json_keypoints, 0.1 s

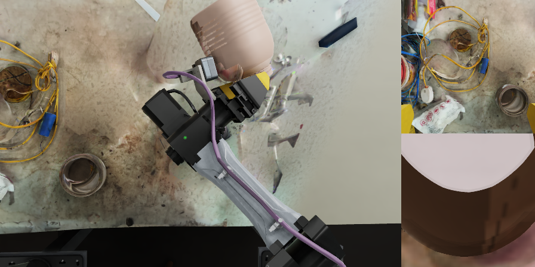R 416 -146 187, 68 -72 -13, -4 -21 98, 78. L 282 347 308, 48 -2 -88, -3 -100 1, 93. Camera 299 6 860, 2 -8 -100, 0 -100 8
{"right": {"points": [334.1, -59.6, 202.1, 417.8, -135.9, 138.9, 413.4, -156.8, 235.0]}, "left": {"points": [224.6, 350.3, 413.0, 280.7, 291.0, 308.4, 283.6, 403.9, 307.0]}}

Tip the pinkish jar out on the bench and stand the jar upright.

{"right": {"points": [324.3, -90.1, 213.2, 391.5, -182.3, 166.1, 411.1, -177.5, 220.4]}, "left": {"points": [224.6, 350.2, 413.1, 280.6, 290.9, 308.5, 283.5, 403.9, 307.1]}}
